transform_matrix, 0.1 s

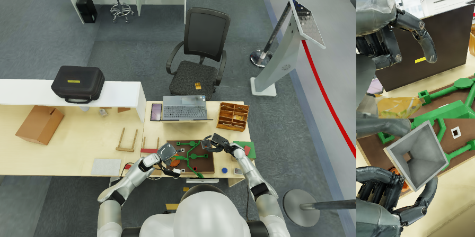R 466 -139 169, -15 88 -44, 99 10 -13, 54, tips 25 103 129, 19 163 137, 2 107 74, -20 110 78, -39 109 74. L 408 51 171, 23 -36 -90, -68 60 -41, 47, tips 55 -105 119, 61 -158 129, 28 -105 68, 7 -114 72, -12 -119 68. Camera 79 48 1291, 46 -1 -89, -4 -100 -1
right matrix: 0.068 0.987 -0.147 0.466 0.455 0.101 0.885 -0.139 0.888 -0.127 -0.442 0.169; gripper: 0.054; thumb: 0.025 0.103 0.129; index: 0.019 0.163 0.137; middle: 0.002 0.107 0.074; ring: -0.020 0.110 0.078; little: -0.039 0.109 0.074
left matrix: -0.693 -0.685 0.227 0.408 -0.713 0.601 -0.362 0.051 0.111 -0.412 -0.904 0.171; gripper: 0.047; thumb: 0.055 -0.105 0.119; index: 0.061 -0.158 0.129; middle: 0.028 -0.105 0.068; ring: 0.007 -0.114 0.072; little: -0.012 -0.119 0.068

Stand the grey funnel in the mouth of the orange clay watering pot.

right matrix: 0.065 0.994 -0.085 0.481 0.426 0.050 0.903 -0.150 0.902 -0.095 -0.420 0.172; gripper: 0.008
left matrix: -0.660 -0.724 0.203 0.408 -0.742 0.584 -0.330 0.080 0.120 -0.368 -0.922 0.163; gripper: 0.052
